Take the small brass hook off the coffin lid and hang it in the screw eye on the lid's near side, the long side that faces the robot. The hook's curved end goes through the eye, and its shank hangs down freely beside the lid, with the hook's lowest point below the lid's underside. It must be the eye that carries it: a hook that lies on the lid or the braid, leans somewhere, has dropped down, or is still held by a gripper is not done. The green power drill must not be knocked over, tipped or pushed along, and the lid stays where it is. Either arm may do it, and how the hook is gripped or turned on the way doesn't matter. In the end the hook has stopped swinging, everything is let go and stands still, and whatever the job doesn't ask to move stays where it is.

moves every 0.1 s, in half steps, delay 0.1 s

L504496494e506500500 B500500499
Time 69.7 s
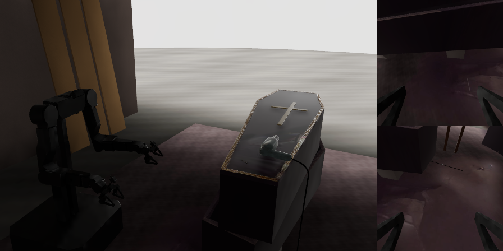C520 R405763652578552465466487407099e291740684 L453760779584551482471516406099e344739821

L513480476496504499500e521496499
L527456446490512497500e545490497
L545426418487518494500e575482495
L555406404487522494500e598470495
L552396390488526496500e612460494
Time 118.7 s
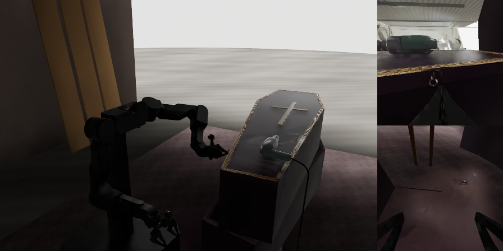C520 R485763567567552448446487417099e381740625 L559701680577481439438501421000e524665769

L501506502
L500508500
L501510502
L500510500
L500510500
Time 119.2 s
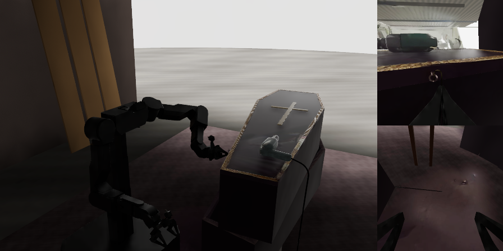C520 R485763567567552448446487417099e381740625 L559702680577481439438501421000e524666769

L500510500
L501508502
L501504502
hold
hold
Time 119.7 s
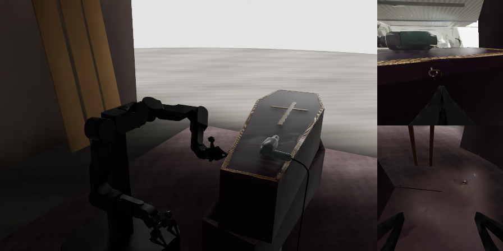C520 R485763567567552448446487417099e381740625 L559704680577481439438501421000e524667769

hold
L500500500500500500514
L500500500500500500512
L498500501500500500526
L497502502500500500517
L489500509500500500522
L481502515500502500513
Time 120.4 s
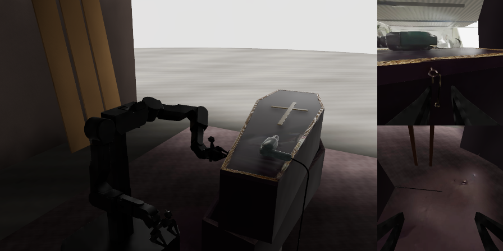C520 R485763567567552448446487417099e381740625 L559704680577480439438502421033e524667769

L464498526501502502512
L456494536499500503506
L456494531
L462496522
L469494518
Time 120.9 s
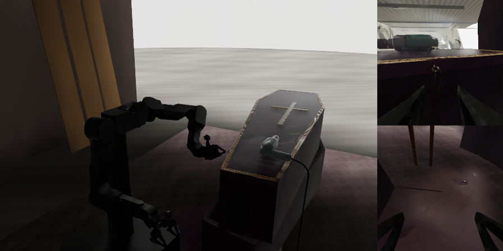C520 R485763567567552448446487417099e381740625 L553702685577479440438501421044e522667773

L472494519
L478498517
L479496516
L481498515
L480498513
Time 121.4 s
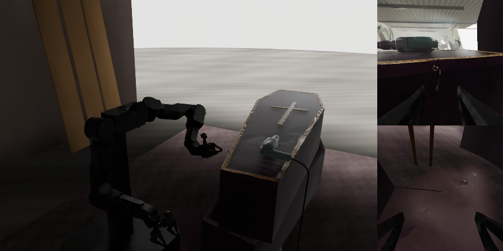C520 R485763567567552448446487417099e381740625 L548701688577479439438501421044e521666776

L480498513
L486496512
L491500508
L494500506
L494500506
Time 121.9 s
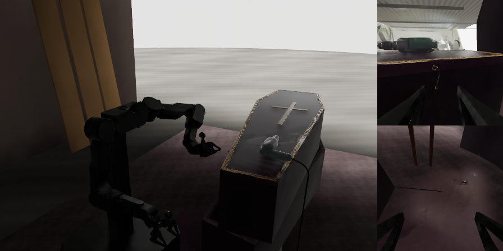C520 R485763567567552448446487417099e381740625 L546700689577479439438501421044e520666777

L494500506
L494500506
L494500506
L494500506
L496500505
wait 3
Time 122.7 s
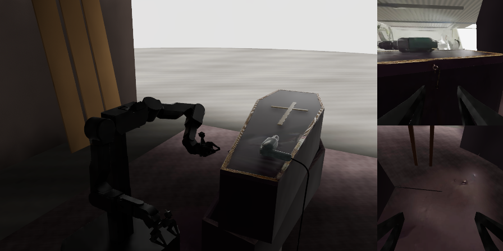C520 R485763567567552448446487417099e381740625 L546700690577480439438501422044e520666778

hold
hold
hold
hold
hold
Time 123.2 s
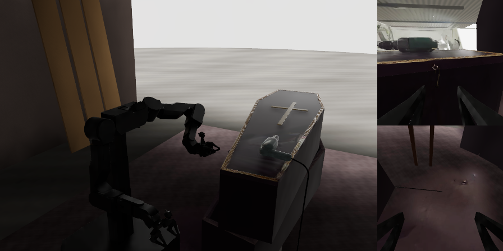C520 R485763567567552448446487417099e381740625 L546700690577480439438501422044e520665778

hold
hold
hold
hold
hold
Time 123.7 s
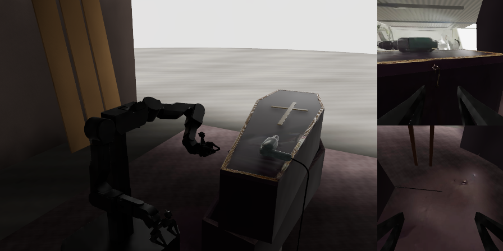C520 R485763567567552448446487417099e381740625 L546700690577480439438501422044e520665778

done
